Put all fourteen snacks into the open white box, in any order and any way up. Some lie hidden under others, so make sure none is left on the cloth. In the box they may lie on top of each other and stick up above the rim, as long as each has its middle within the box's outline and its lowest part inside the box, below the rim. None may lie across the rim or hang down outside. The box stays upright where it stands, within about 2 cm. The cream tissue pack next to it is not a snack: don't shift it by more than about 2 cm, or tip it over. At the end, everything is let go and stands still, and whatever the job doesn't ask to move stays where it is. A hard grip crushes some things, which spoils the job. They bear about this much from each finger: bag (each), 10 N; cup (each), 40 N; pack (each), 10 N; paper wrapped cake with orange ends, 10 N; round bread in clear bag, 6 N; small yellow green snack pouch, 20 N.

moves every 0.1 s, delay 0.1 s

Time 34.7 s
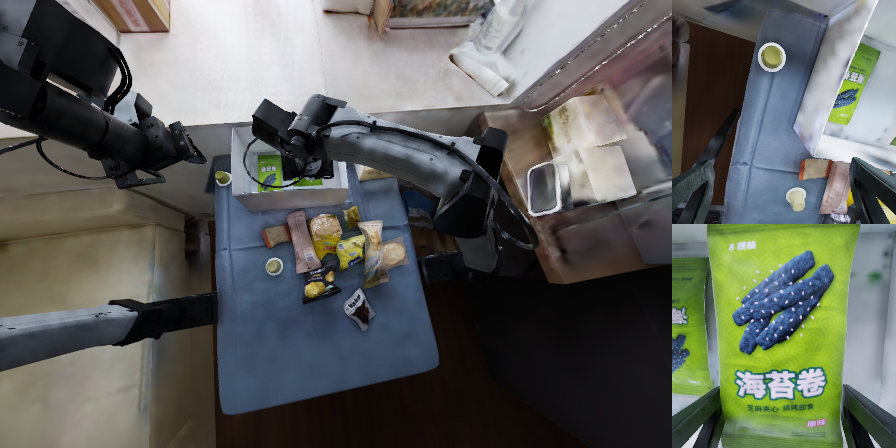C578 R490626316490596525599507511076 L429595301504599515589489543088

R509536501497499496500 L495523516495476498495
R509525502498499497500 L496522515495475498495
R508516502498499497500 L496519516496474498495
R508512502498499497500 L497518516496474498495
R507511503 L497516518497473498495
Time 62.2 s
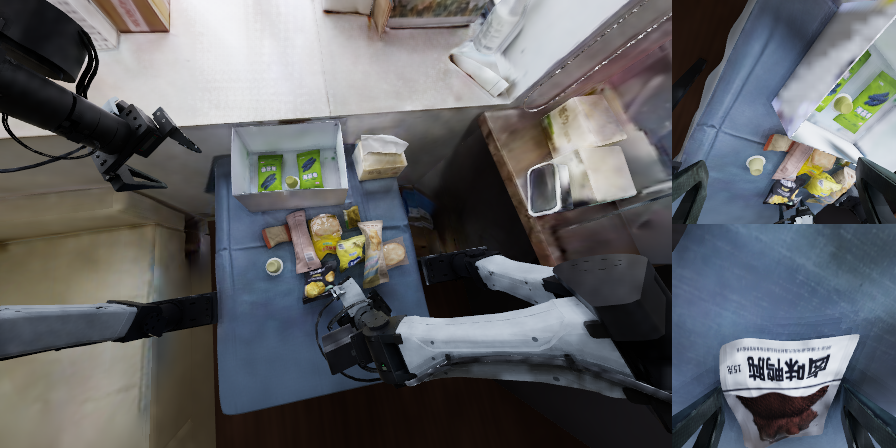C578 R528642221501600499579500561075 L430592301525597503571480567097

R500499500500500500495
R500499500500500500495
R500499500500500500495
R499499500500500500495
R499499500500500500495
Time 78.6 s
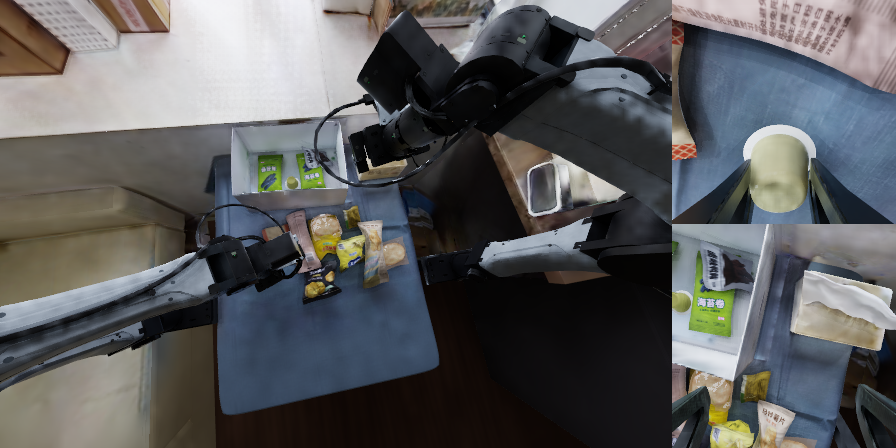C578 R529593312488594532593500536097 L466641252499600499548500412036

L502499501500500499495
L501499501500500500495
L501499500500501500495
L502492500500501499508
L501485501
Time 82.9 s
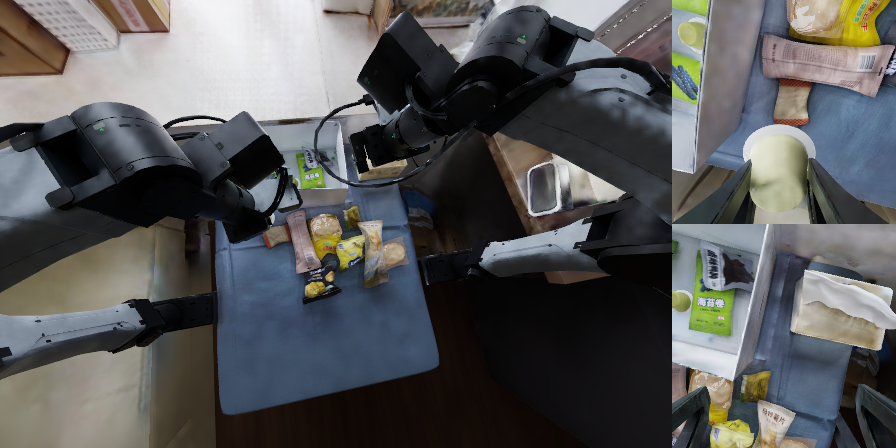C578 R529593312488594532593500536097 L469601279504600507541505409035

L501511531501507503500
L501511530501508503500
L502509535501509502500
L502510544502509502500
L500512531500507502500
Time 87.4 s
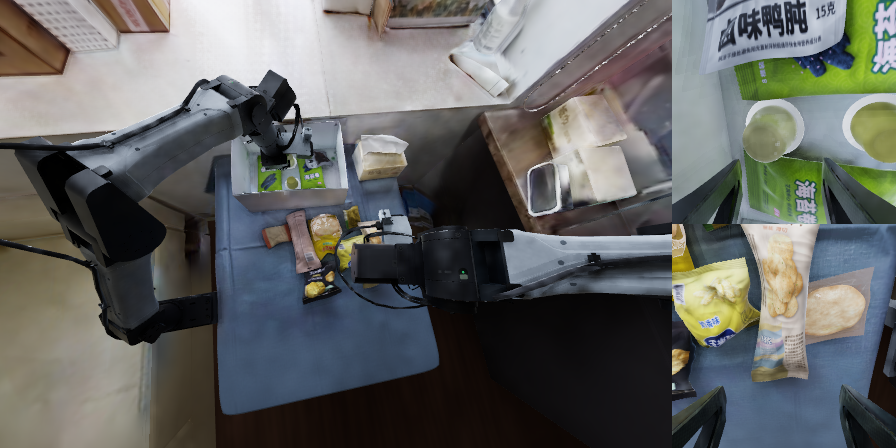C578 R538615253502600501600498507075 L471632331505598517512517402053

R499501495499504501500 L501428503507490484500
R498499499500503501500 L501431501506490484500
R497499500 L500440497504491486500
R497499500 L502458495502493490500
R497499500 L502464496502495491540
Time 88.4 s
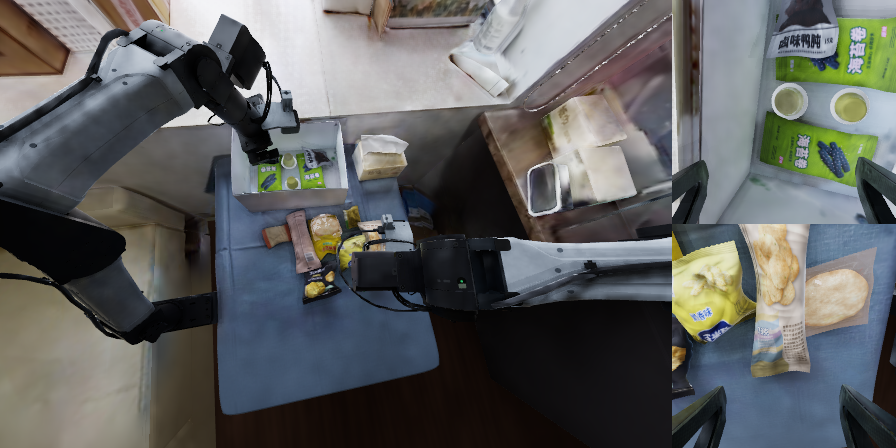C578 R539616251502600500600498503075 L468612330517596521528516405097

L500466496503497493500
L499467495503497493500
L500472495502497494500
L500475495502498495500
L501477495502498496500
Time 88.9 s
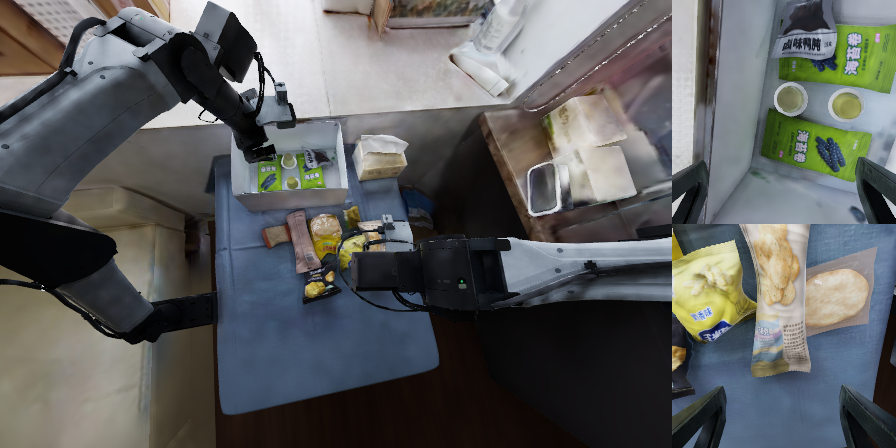C578 R538616251502600500600498503075 L467609330519596522530516406097

L501478495502498496500
L501478495502499496500
L501478495502499496500
L501480496502499496500
L501487498501499497500
L501496499
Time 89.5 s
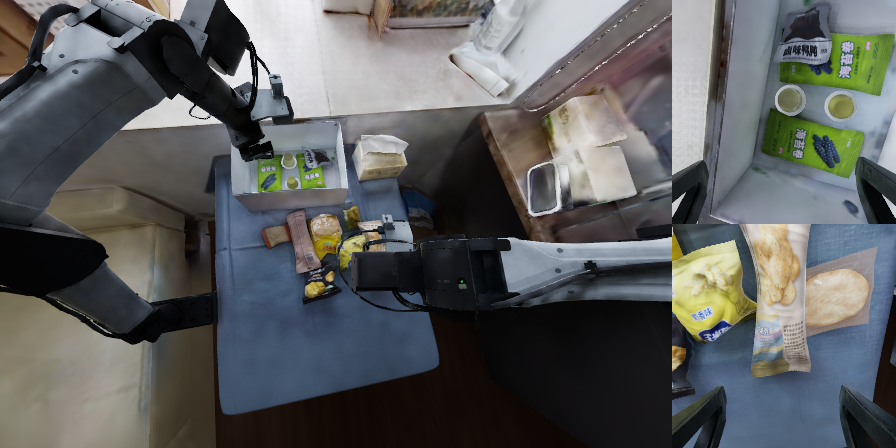C578 R538615251502600500600498503075 L467603329521595524532517407097

hold
hold
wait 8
R500514500 L493499496500501499500
R499527499499499501500 L486497490501501497500
R506539499 L475494481501503494500
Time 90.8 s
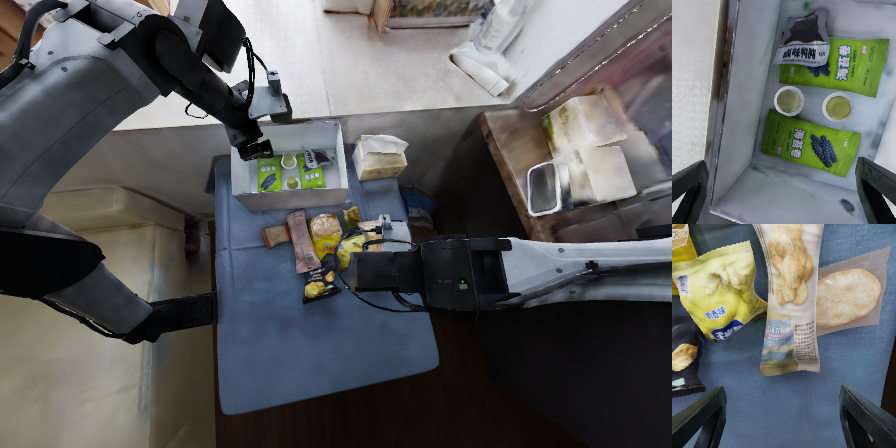C578 R535616251497600500600503503075 L466603328523594524533516407097

R514546500500499494500 L469488474502505491500
R515540499500499493500 L474486475502506491500
R516536499500499493500 L475488473502507490500
R515532500500500494500 L476493471502508489500
R515530500500500494500 L475495470501509488500
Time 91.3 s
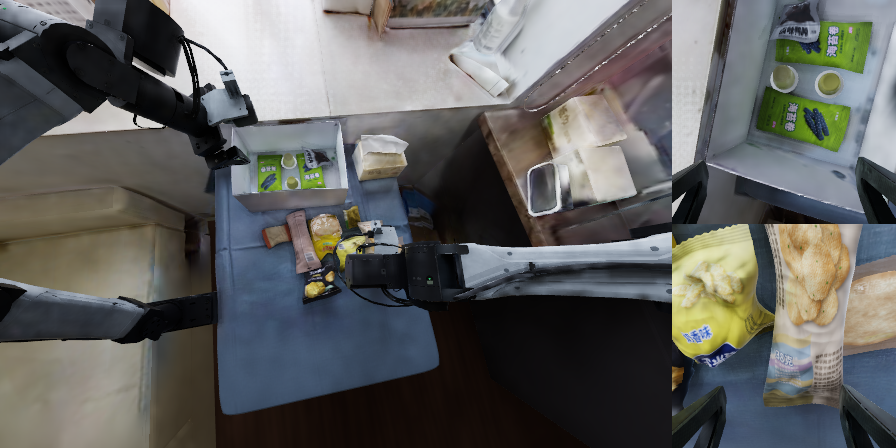C578 R534628250495600500600505504075 L453599321533591526535514407097

R515527500500500493500 L475492470503509487500
R514526501500500493500 L476491470503510486500
R514526501500500494500 L477492470503510487500
R513523500500500494500 L478492470503510487500
R513521500500500494500 L477494467503510488500
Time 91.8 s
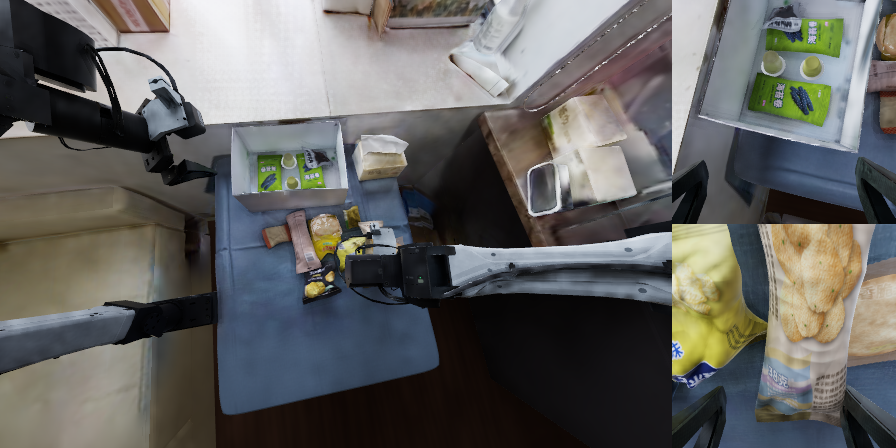C578 R535632250496600500600504504075 L439594312548584527533512406097

R511519501500500495500 L486497473502509491500
R511519501500500495500 L491498477503509492500
R511519501500500495500 L493500479502509493500
R511519501500500495500 L494503482500507495500
R511519501500500495500 L500503488501506497500
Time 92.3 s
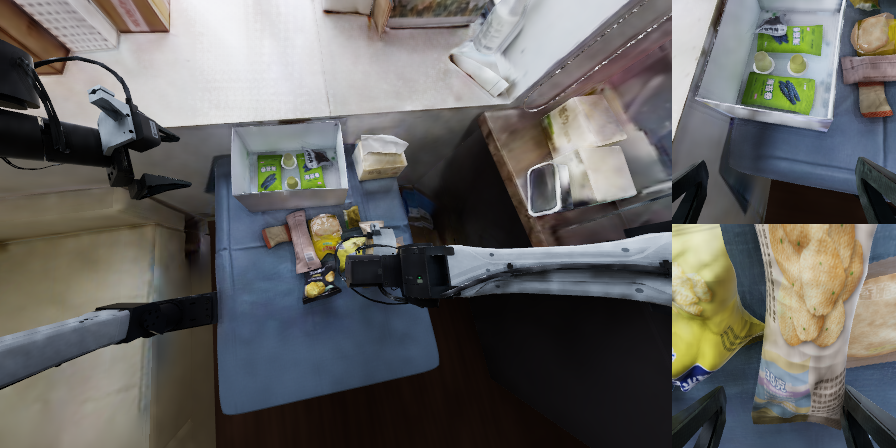C578 R535633250496600500600504504075 L431591304557578527530511405097

R511519501500500495500 L504504491500505498500
R511518501500500495500 L504505491499504499500
R511518501500500495495 L504505491499503499500
R511518501500500495495 L503505492
R510518501500500495495 L503504493
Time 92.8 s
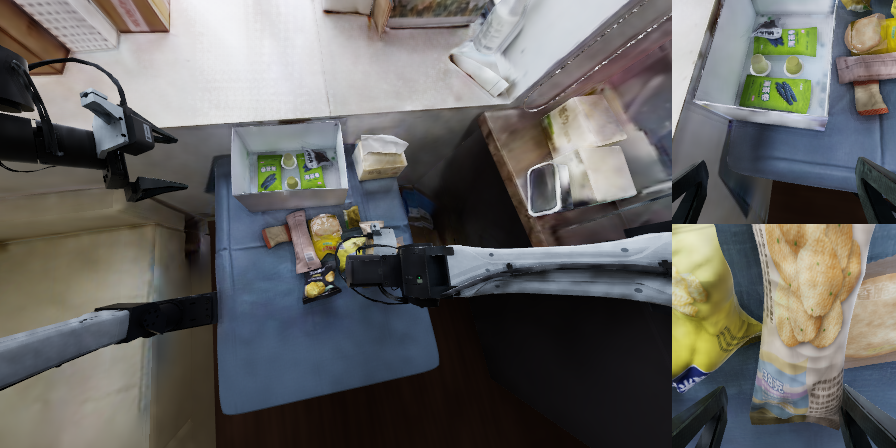C578 R536633250497600500600503504073 L431591303559577526527511404097

R509517501500500496495 L502502496
R508517501500500496495 L502501498
R508517501500500496495 L501501499
R507517501500500496495
R507517501500500497495
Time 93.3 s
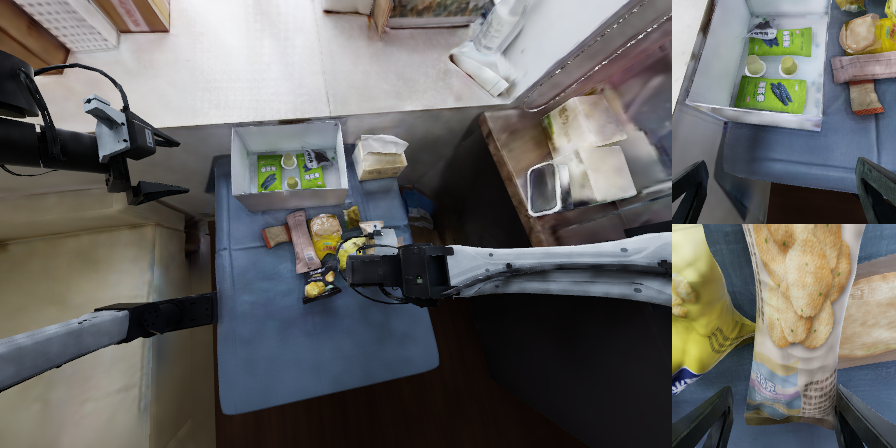C578 R537633250498600500600502504065 L431592302560576525526511404097

R506517501500500497495
R506517501500500497495
R505516501500500497495
R505516501500500497495
R504516501500500498495
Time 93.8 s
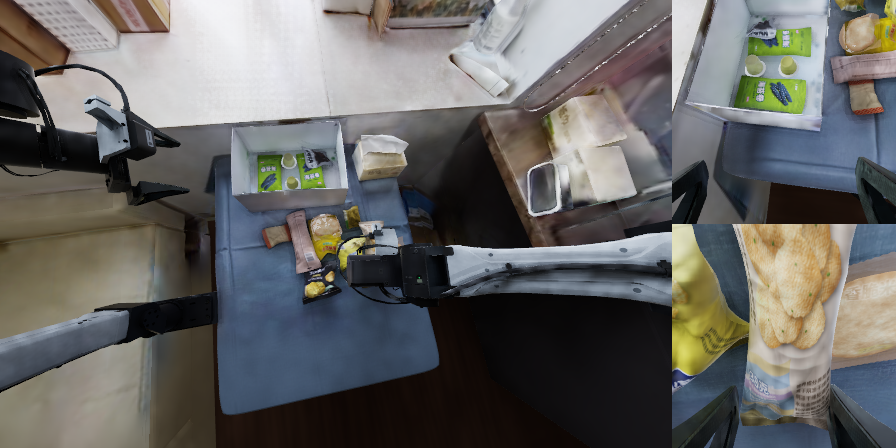C578 R537633250499600500600501504058 L431592302560576525526511404097

R503516501500500498495
R503516501500500498495
R503516501500500498495
R502516500500500498495
R502516500500500499495
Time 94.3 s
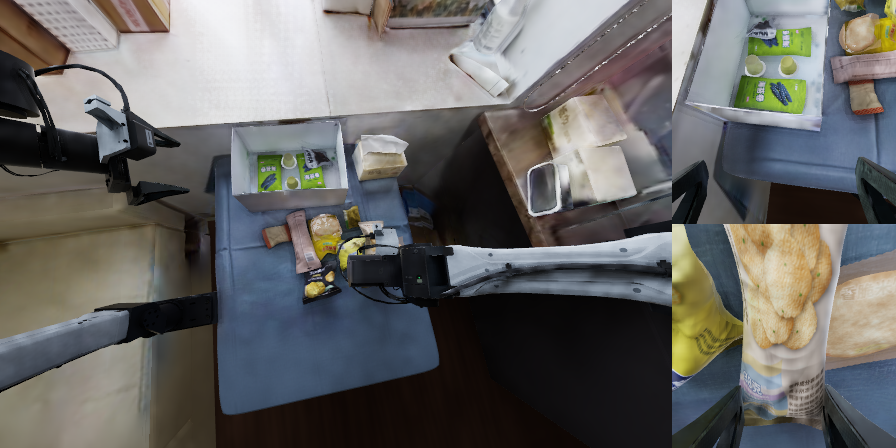C578 R538633250500600500600500504051 L431592302560576525526511404097

R502516501500500499495
R502516501499500499495
R501516500500500499495
R501516500500500499495
R501516501500500499495
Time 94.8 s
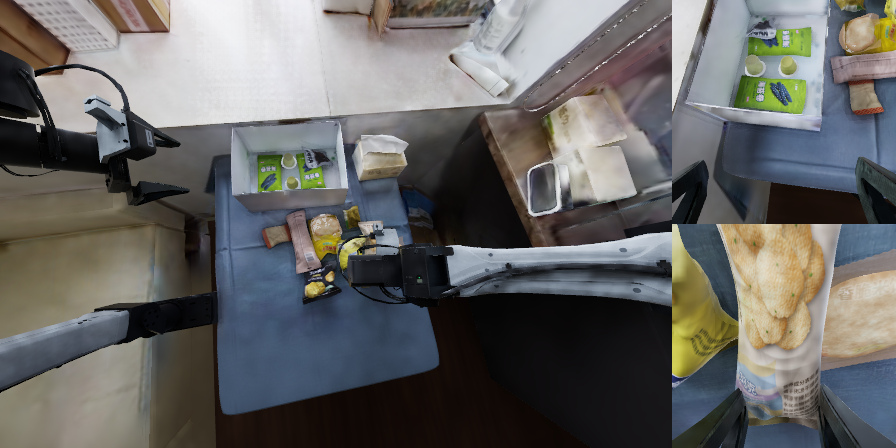C578 R538633250500600500600500504047 L431592302560576525526511404097

R501516500499500499509
R501508501
R501501501
R500487501
R500473501
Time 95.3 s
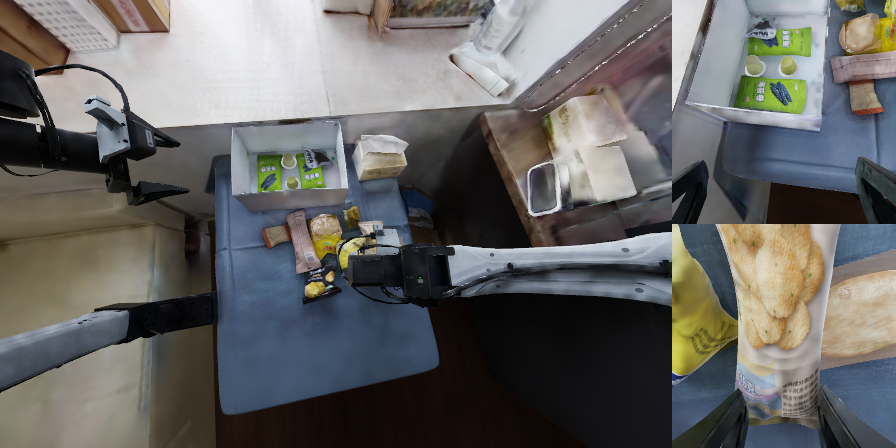C578 R538633250500600500600500504046 L431592302560576525526511404097

R498476501
R499470501
R502468501
R501466501500500500500
R499470501
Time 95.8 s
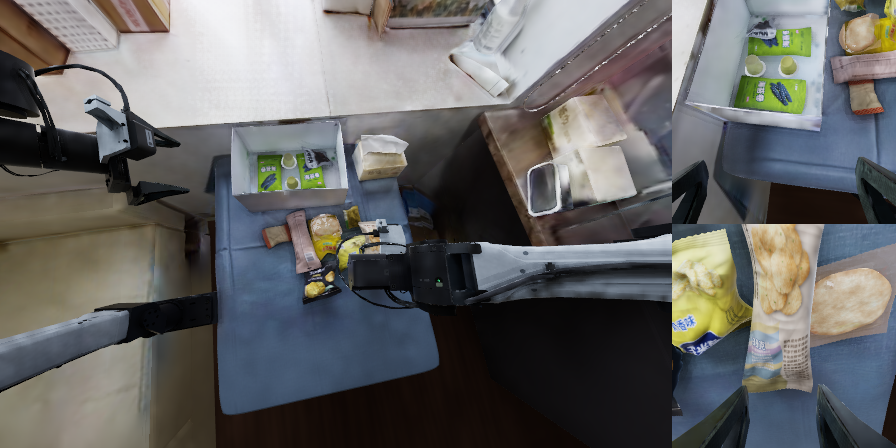C578 R538621250501600500600499504046 L431592302560576525526511404097

R501476501
R502481502
R502483502
R503486502
R503488502
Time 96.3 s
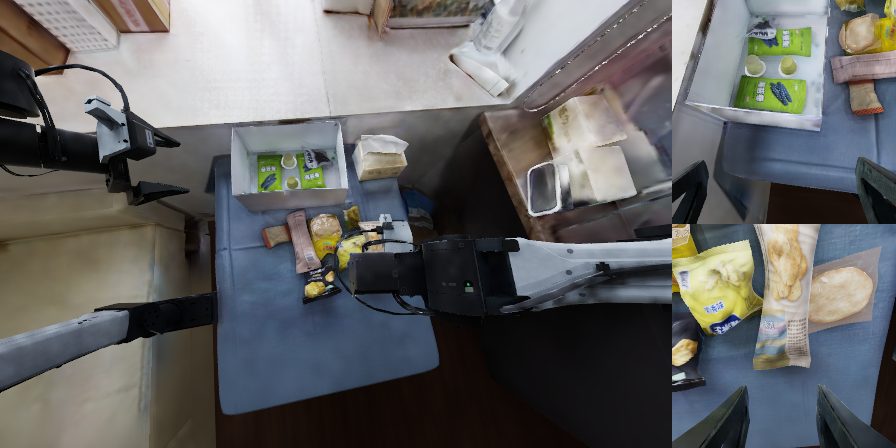C578 R537613250501600500600499504046 L431592302560576525526511404097

R504489502
R503488502
R503488502
R503490502
R503494502
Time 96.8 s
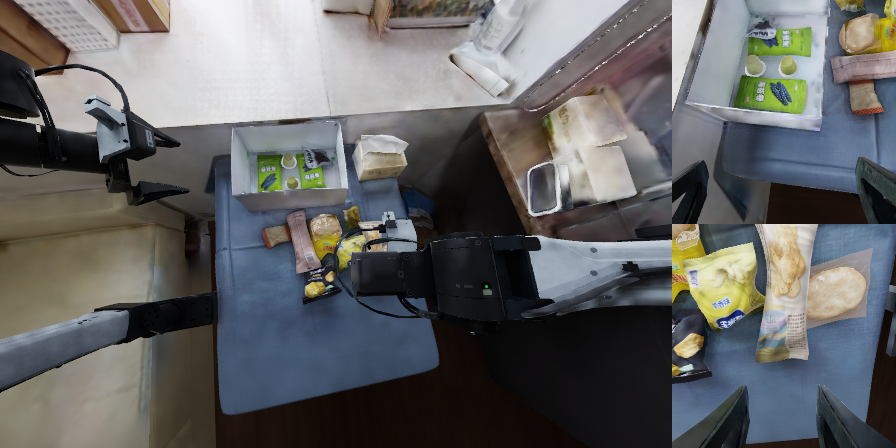C578 R537609250501600500600499504046 L431592302560576525526511404097

R504497502
R504497502
R504497502
R504497502
R503498501
R502499501
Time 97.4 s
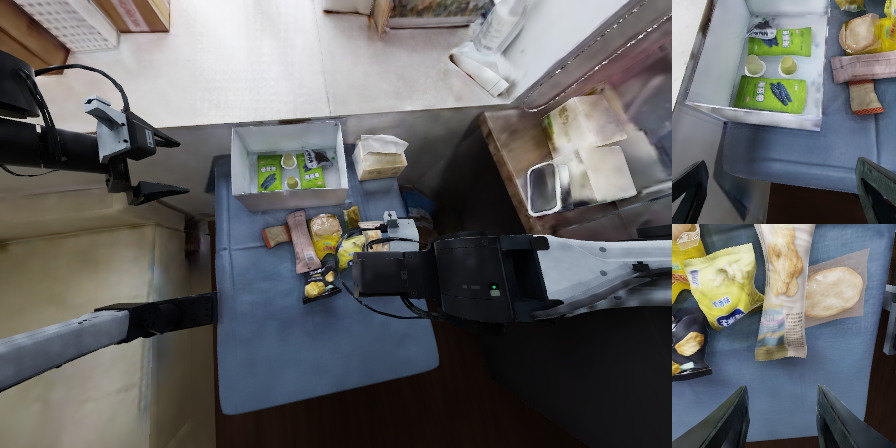C578 R537608250501600500600499504046 L431592302560576525526511404097

hold
hold
hold
hold
R498502502500494499540
R496504503500490499540
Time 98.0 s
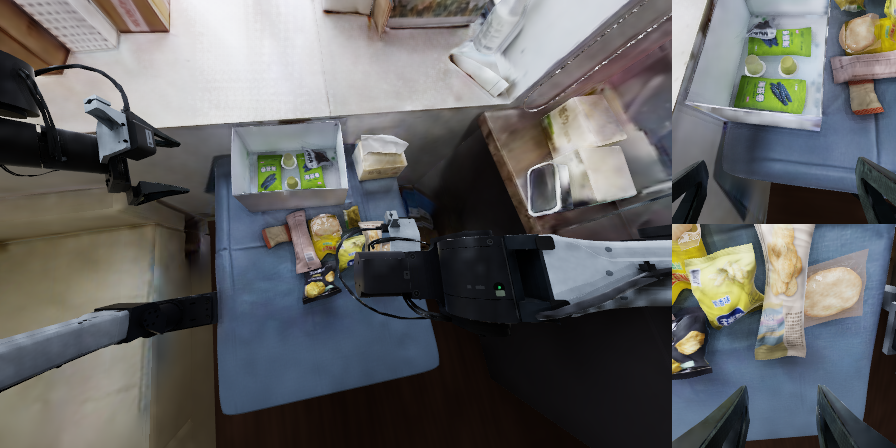C578 R537607250500600500600500505056 L431592302560576525526511404097

R494505505500483499529
R491507506500479499511
R489509506500476499505
R489510506500474499500
R488509506500473499500
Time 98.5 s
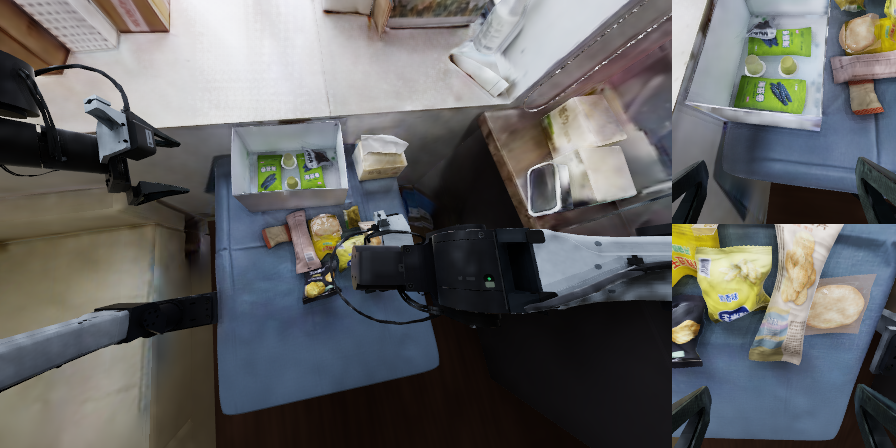C578 R536608252501600500597499526095 L431592302560576525526511404097

R488509505500472499500
R488509505500472499500
R489509505500472500500
R489509505500472500500
R489509505500472500500
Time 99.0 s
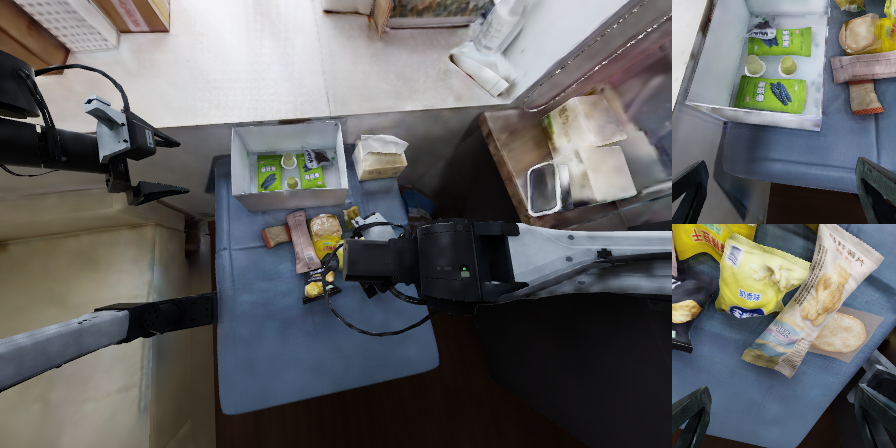C578 R534610254501600500582499557095 L431592302560576525526511404097

R489509505500472499500
R489509505500472499500
R488509506500472499500
R488509506500472500500
R488509506500472500500
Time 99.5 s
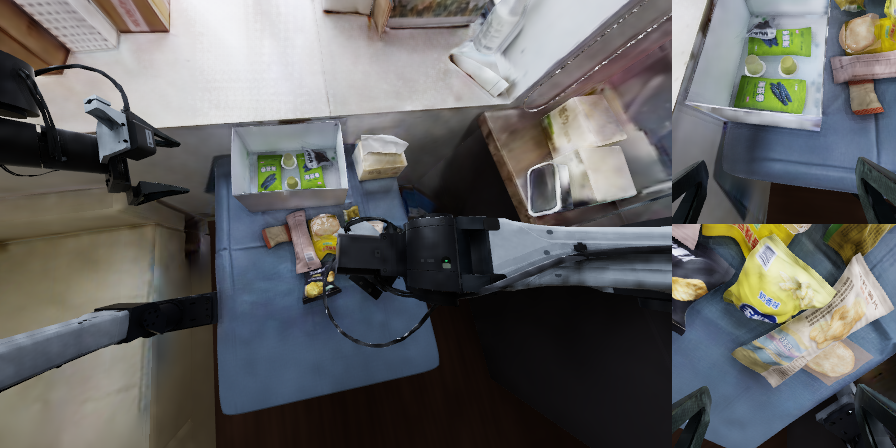C578 R531612255501600500559500581095 L431592302560576525526511404097

R489509505500472499500
R489509505500472499500
R488510505500472499500
R488510506500472500500
R488510506500472500500
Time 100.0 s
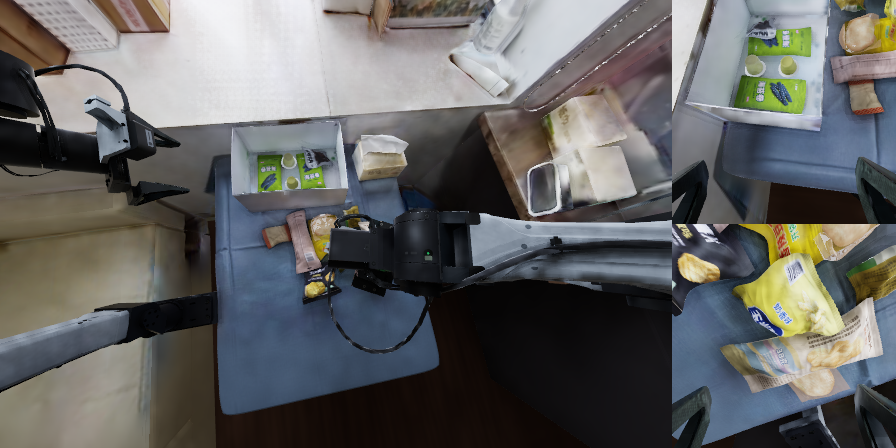C578 R529613257501600500528500596095 L431592302560576525526511404097

R489510506500472499500
R488510506500472499500
R490509505499480499500
R490509504499482500500
R489509504499483500500
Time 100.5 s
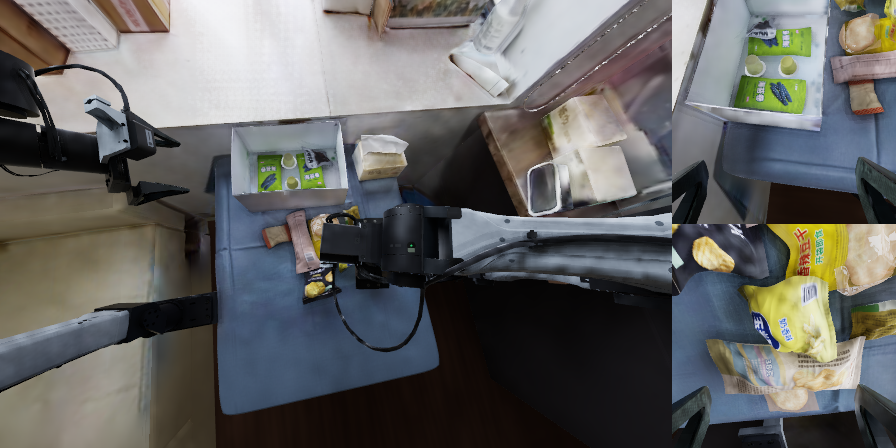C578 R526615259501600500497500600095 L431592302560576525526511404097

R490509504499484500500
R490510504499485499500
R490510504499485499500
R491509503499489499500
R493508502499493499500
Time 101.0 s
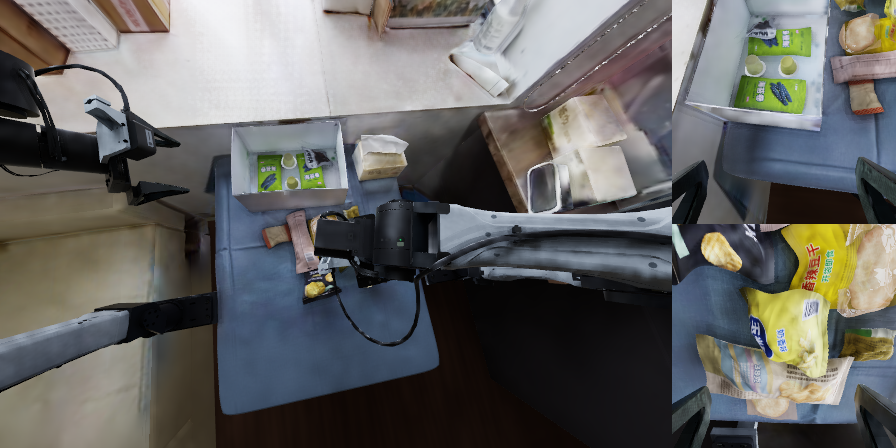C578 R524616260501600500478500598095 L431592302560576525526511404097

R494506501499497500500
R494506500
R495507500
R495507500
R497506500
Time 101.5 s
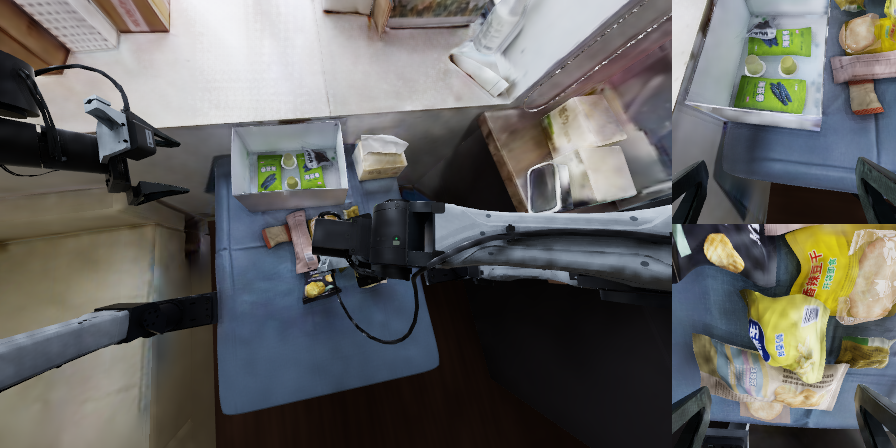C578 R523617260500600500474500596095 L431592302560576525526511404097

R498503500
hold
hold
hold
hold
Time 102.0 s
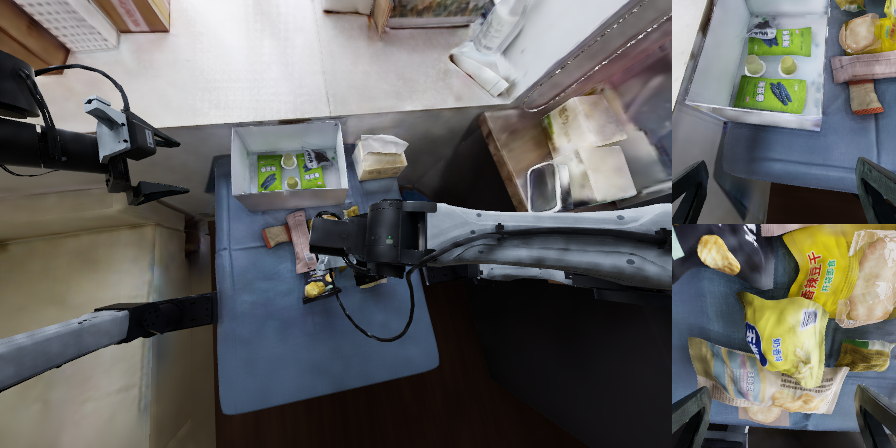C578 R523618261501600500474500597095 L431592302560576525526511404097

hold
R498514500500501501500
R497527500499502501500
R505541499499502498500
R514551498499502494500
R515538497499501494500
R515531497499501494500
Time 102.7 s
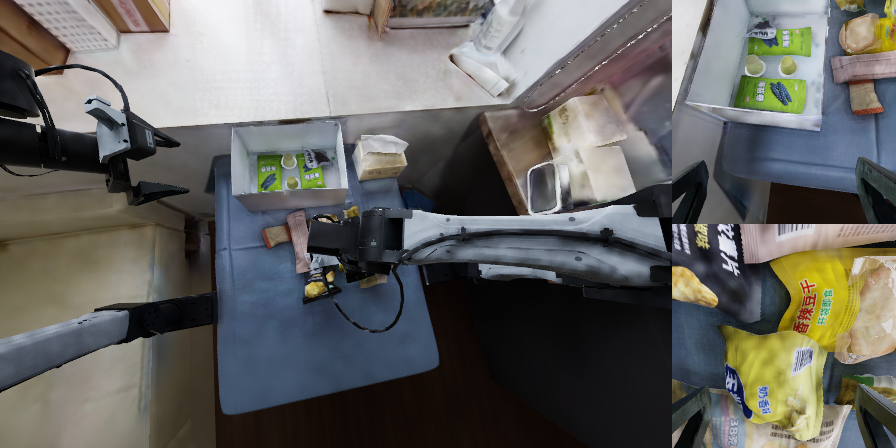C578 R519629262495600500474498597095 L431592302560576525526511404097

R513529497499501496500
R513530497499501495500
R516528497499501494500
R514519497499501495500
R514512497499501496500
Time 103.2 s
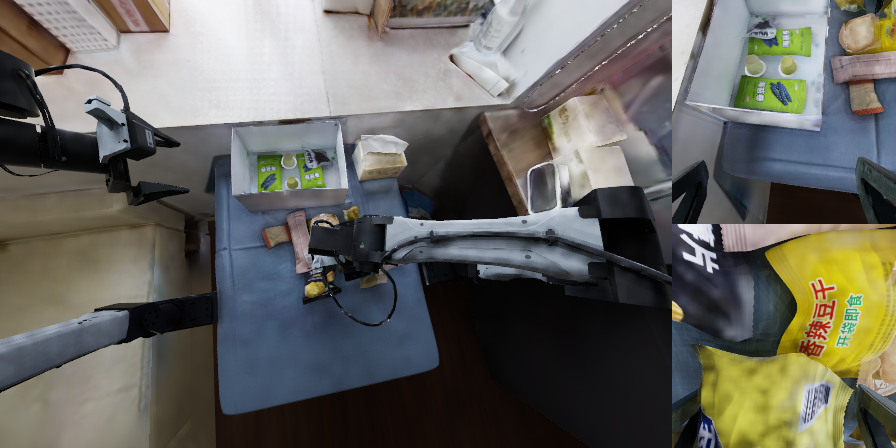C578 R519638262496600500474499597095 L431592302560576525526511404097

R514509497499501496500
R514509497499501496500
R513508497499501496500
R513508497499501496500
R510505497499502497500
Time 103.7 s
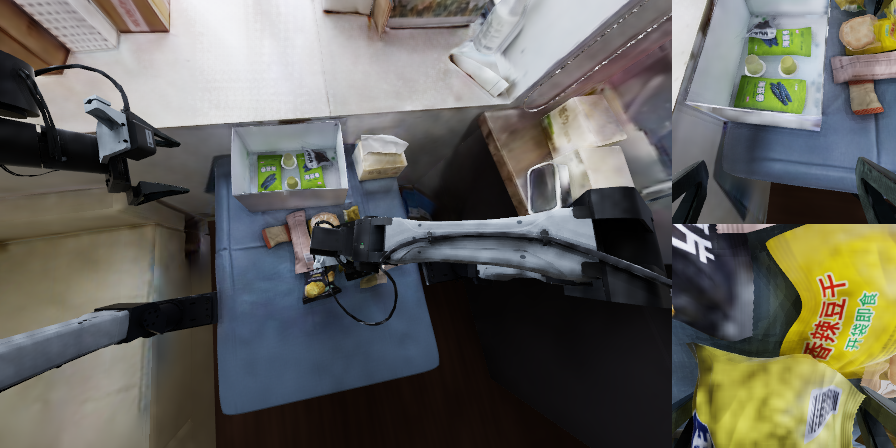C578 R520639261497600500474499597095 L431592302560576525526511404097

R506503498
R503501498499501499495
R501500499499500499495
R501500499500500500495
R500500500500500500495
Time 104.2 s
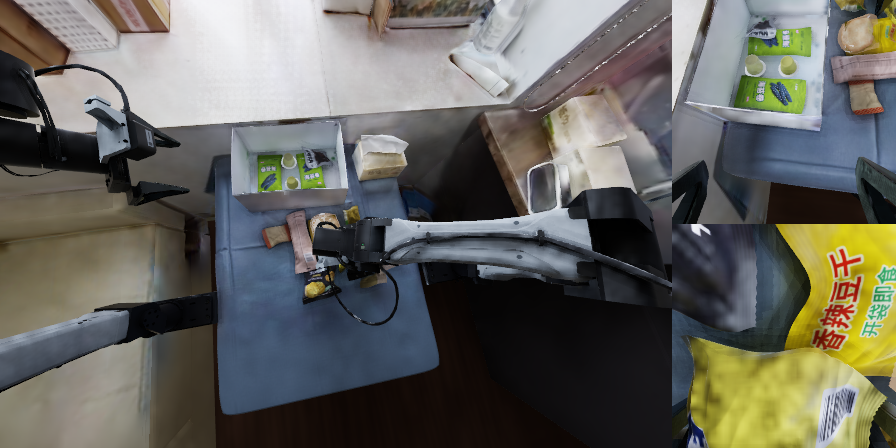C578 R522640261499600499475500597090 L431592302560576525526511404097

R501500500500500500495
R500499500500500500495
R500499500500500500495
R500499500500500500495
R499499500500500500495
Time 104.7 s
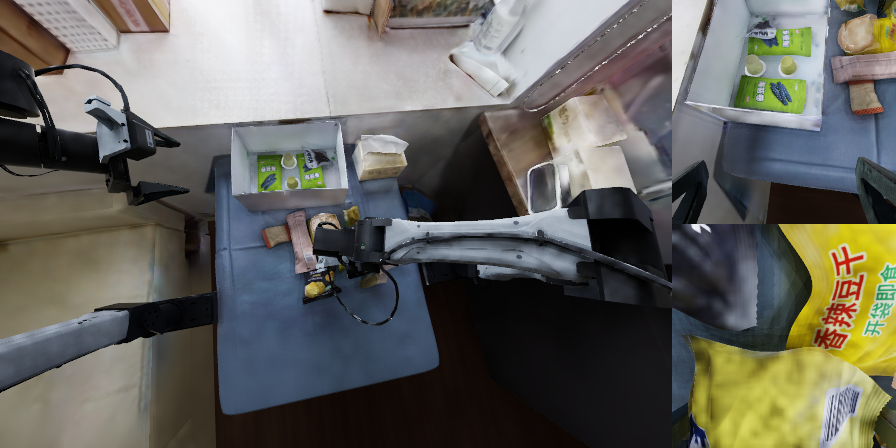C578 R522640261499600499476501597081 L431592302560576525526511404097

R499499500500500500495
R499499500500500500495
R499499500500500500495
R499499500500500500495
R499499500500500500495
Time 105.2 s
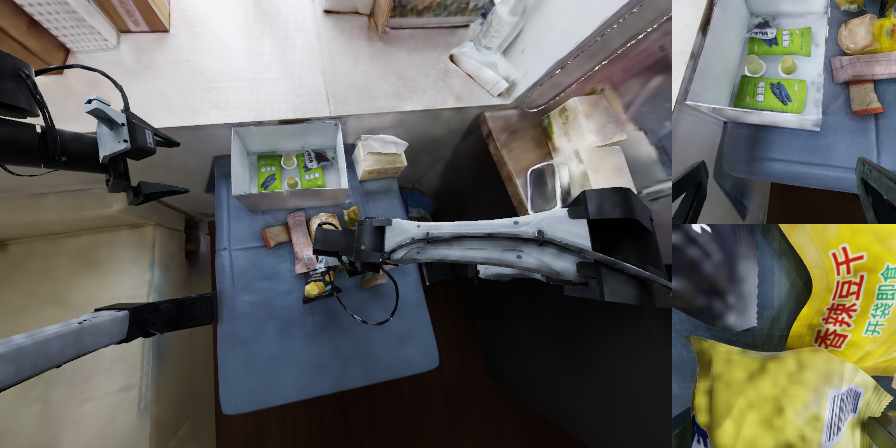C578 R522640261499600499476501597073 L431592302560576525526511404097

R499499500500500500495
R499499500500500501495
R498499500500500501495
R496497505500500501509
R494495510
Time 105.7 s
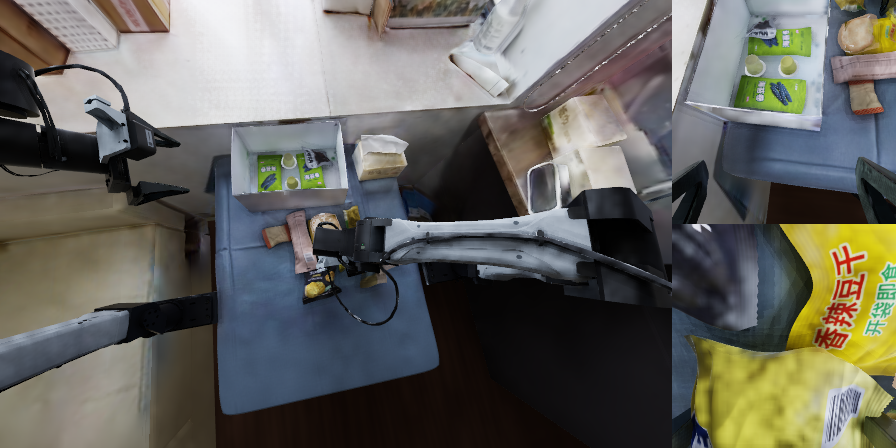C578 R522640261499600499476501597072 L431592302560576525526511404097

R493484512
R491475511
R491463507
R491454505501498503500
R491444505501498504500
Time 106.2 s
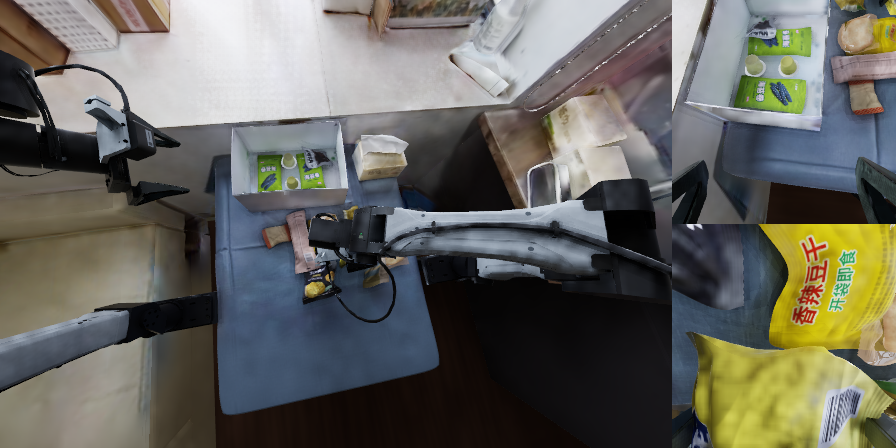C578 R523634263505600498478503597071 L431592302560576525526511404097

R489437505502498506500
R489440505502498508500
R489447505502498508500
R492465504502498507500
R493479504502498506500
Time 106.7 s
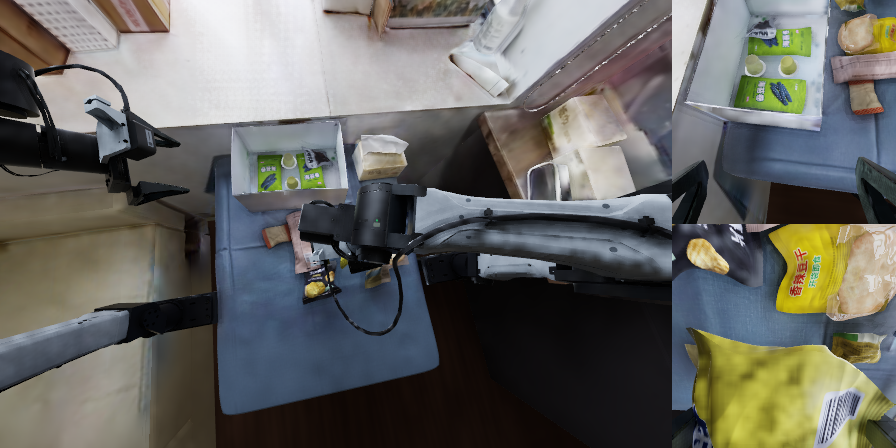C578 R521615264505600498477503597071 L431592302560576525526511404097

R497488503502498505500
R497489503502498504500
R497489503502498504500
R496489504502498504500
R497489503502499504500
R498492503501499503500
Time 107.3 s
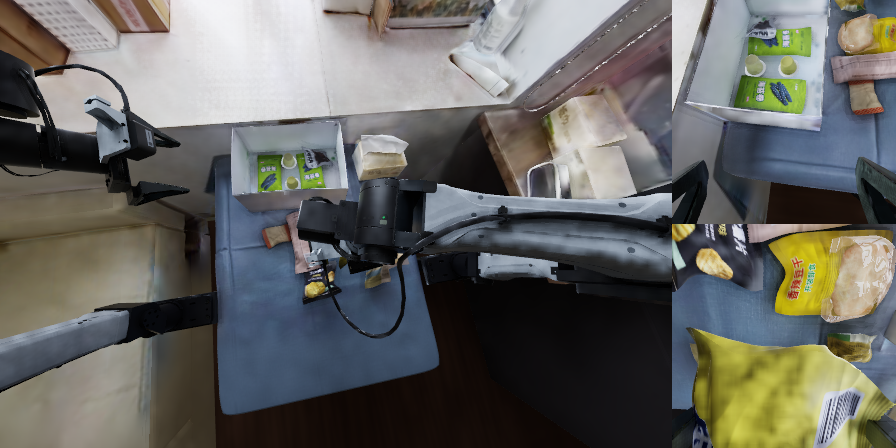C578 R520612264502600499476502597071 L431592302560576525526511404097

R499496502
hold
hold
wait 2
R496497508500504500500
R492493514500508500500
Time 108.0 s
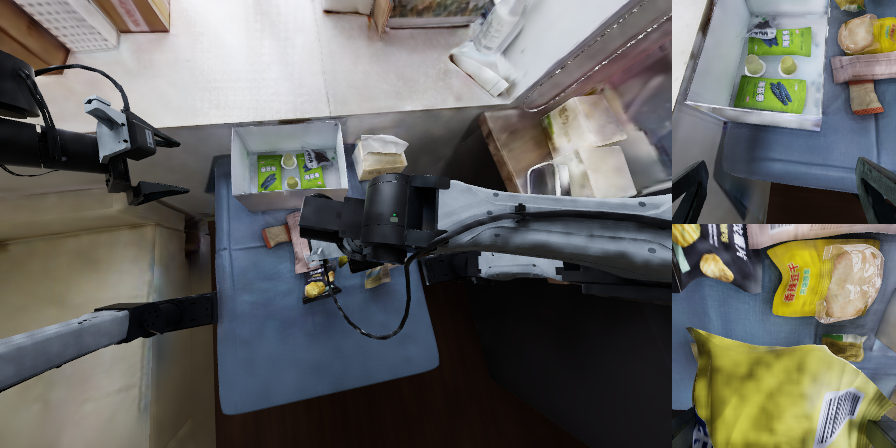C578 R520610265500600499476501597071 L431592302560576525526511404097

R486489524500515501500
R483491528500520500500
R482494530500524499500
R481495529500526500500
R482496527500527501500
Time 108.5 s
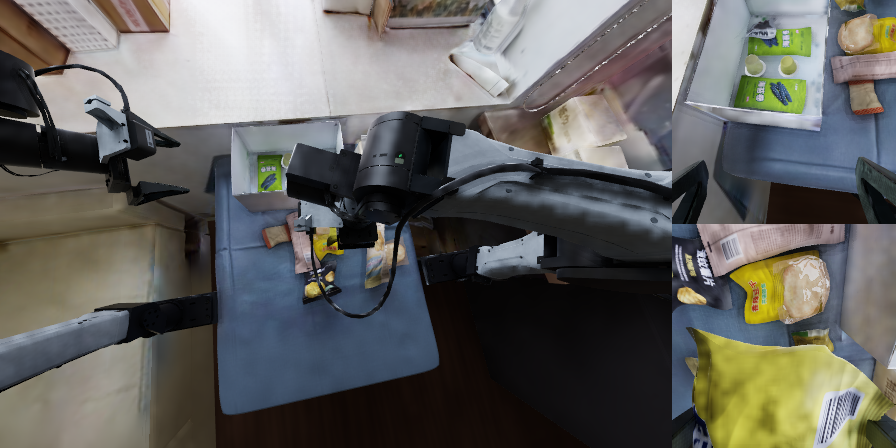C578 R514601275496600501495499600071 L431592302560576525526511404097

R483496526499527502500
R484497524499527504500
R484498523499527505500
R485499521499527506500
R485499521499527506500
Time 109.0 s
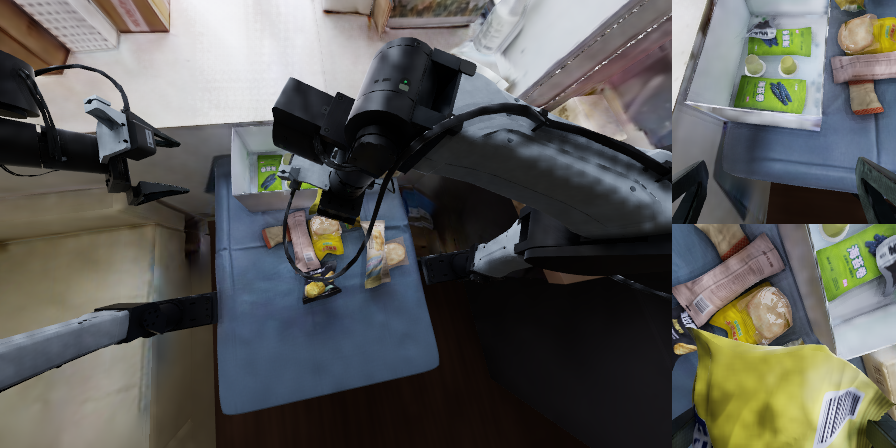C578 R508595287488599505527499596071 L431592302560576525526511404097

R484500521498527508500
R482500522499526509500
R483500522498526510500
R483499522497526510500
R484499523496526510500
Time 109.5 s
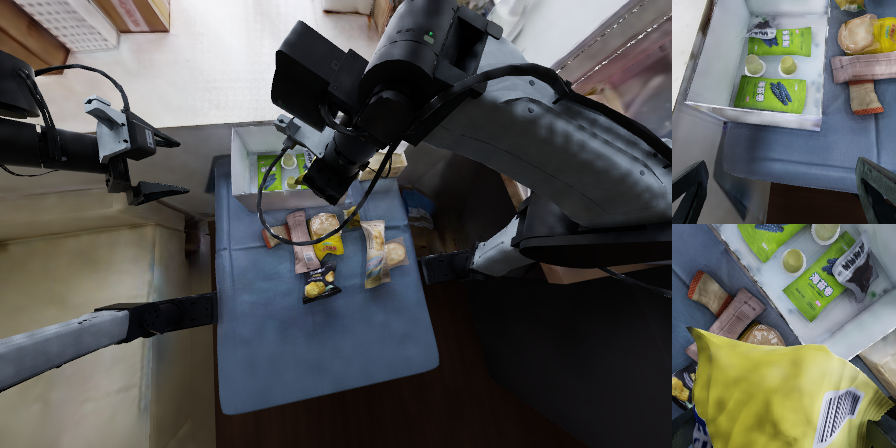C578 R503590295476596511555504583071 L431592302560576525526511404097

R483498523496526510500
R481501524495526509500
R480504525494526509500
R479513527492526508500
R480519528491527507500
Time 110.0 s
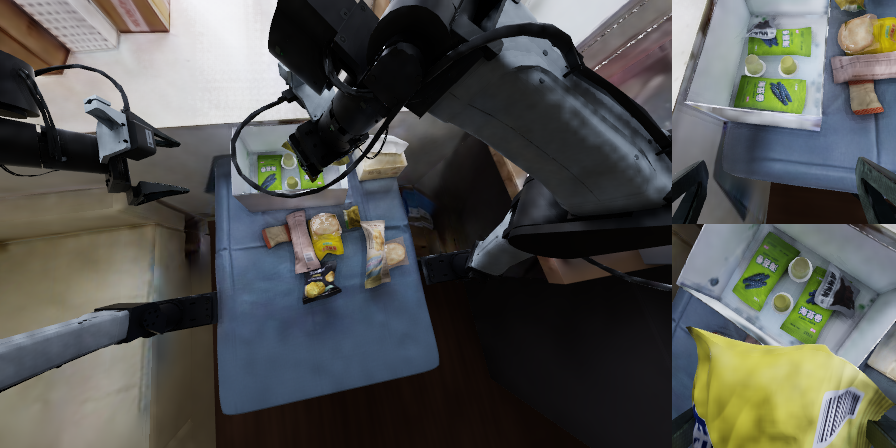C578 R497585306466592518576516563071 L431592302560576525526511404097

R482531524489527505500
R483541519488527504500
R488550512487526502500
R494560506484526499500
R499568500484521493500
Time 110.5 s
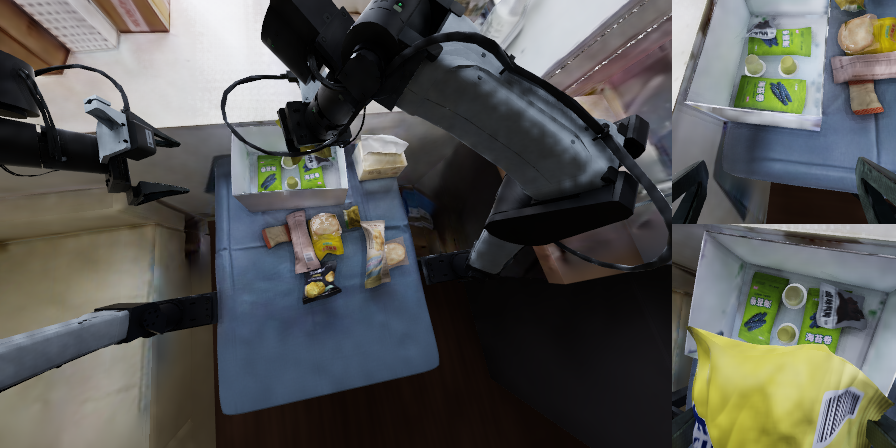C578 R491591315462590522589529535071 L431592302560576525526511404097

R500570498485517490500
R499566497487512490500
R500566496488508489500
R501566496489505488500
R502561496490504488500
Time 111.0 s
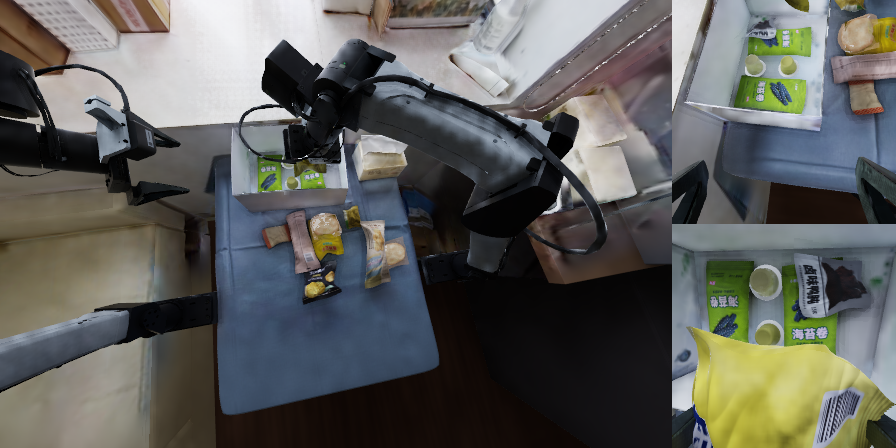C578 R491610316474595515596523516071 L431592302560576525526511404097

R502558495491503488500
R500552496492502490500
R498543498494502493500 L509501493499500502495
R499538497495502495500 L518501487498500505495
R500528497496502497500 L528503479497500509495
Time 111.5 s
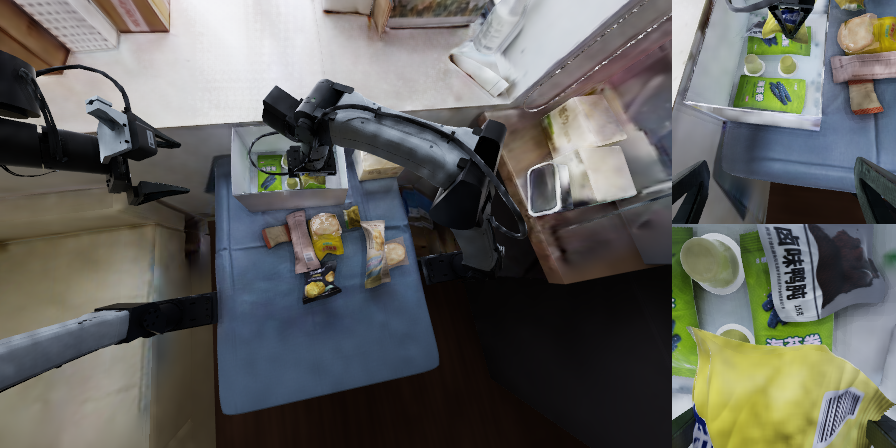C578 R491627315487599508598512513071 L432592301559577524525510404094

R500520497497502498500 L531503477496498511495
R500519496497502498500 L529505477495496513495
R501519496497502497500 L527509479493495515495
R501519496497502497500 L526511478493494517495
R501519496497502498500 L523510481493494517495
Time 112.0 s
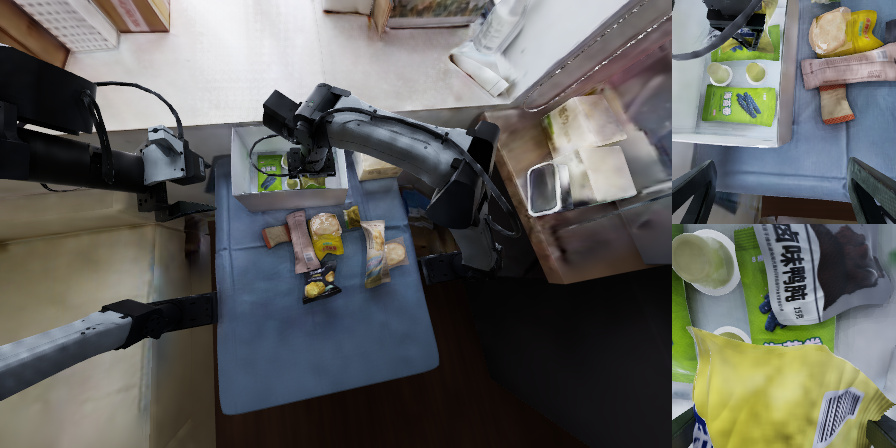C578 R491629316488599508599511513071 L447593290548586517519508402085

R501517496497501498519 L523511485494493518495
R502513496497501498519 L525513488495493519495
R503510496498500498509 L523513490496494517495
R503506497 L520517492497494516495
R502503498 L520521492498494516500
